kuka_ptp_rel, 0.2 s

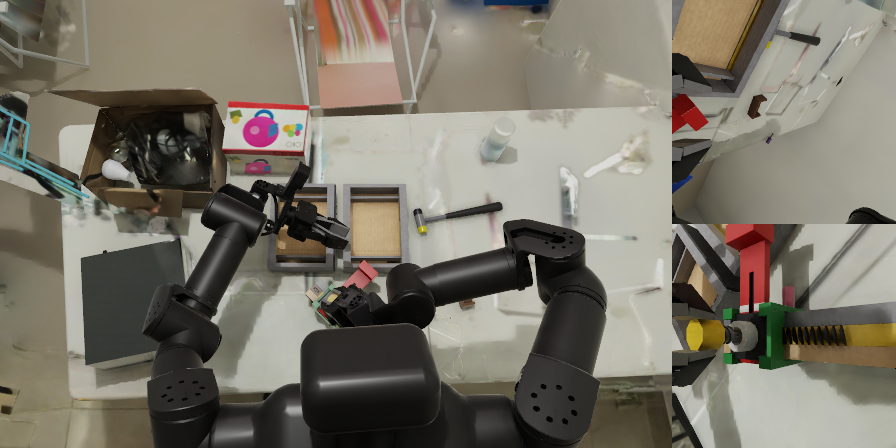R joints -67 -31 106 -123 76 -23 61, 269 40 140, 36 34 -87, -69 73 0, 26. L joints -36 21 -40 -65 22 33 -83, 409 15 152, -33 -90 -29, -78 9 62, 40. Camera 36 23 1308, 33 0 -94, -3 -100 -1

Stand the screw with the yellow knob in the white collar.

R: PTP_REL {A1 0.46, A2 0.22, A3 0.37, A4 0.74, A5 0.80, A6 0.22, A7 -0.53}
R: GRIP(0.0)
L: GRIP(40.2)
